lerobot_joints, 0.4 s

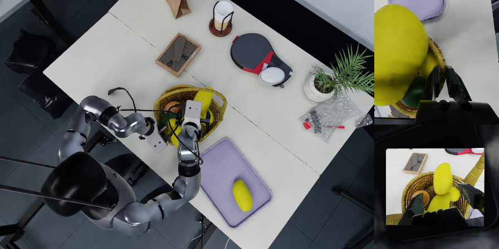R joints -67 -28 16 -1 52 81 -14, 397 -36 159, 70 38 -61, 51 -86 5, 81. L joints -72 43 -60 -33 -5 66 -57, 260 1 76, 21 -40 -89, -92 24 -32, 11. Camera 146 -216 1075, 20 18 -96, 65 -76 0
{"right_j1.pos": -67.1, "right_j2.pos": -27.8, "right_j3.pos": 15.9, "right_j4.pos": -1.4, "right_j5.pos": 51.9, "right_j6.pos": 80.9, "right_j7.pos": -13.7, "right_grip.pos": 98, "left_j1.pos": -71.8, "left_j2.pos": 42.8, "left_j3.pos": -60.2, "left_j4.pos": -32.5, "left_j5.pos": -5.4, "left_j6.pos": 65.7, "left_j7.pos": -56.8, "left_grip.pos": 13}

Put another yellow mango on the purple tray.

{"right_j1.pos": -66.3, "right_j2.pos": -25.8, "right_j3.pos": 21.0, "right_j4.pos": -1.5, "right_j5.pos": 53.4, "right_j6.pos": 76.5, "right_j7.pos": -26.2, "right_grip.pos": 100, "left_j1.pos": -71.8, "left_j2.pos": 42.5, "left_j3.pos": -60.7, "left_j4.pos": -32.8, "left_j5.pos": -4.6, "left_j6.pos": 66.1, "left_j7.pos": -56.8, "left_grip.pos": 0}
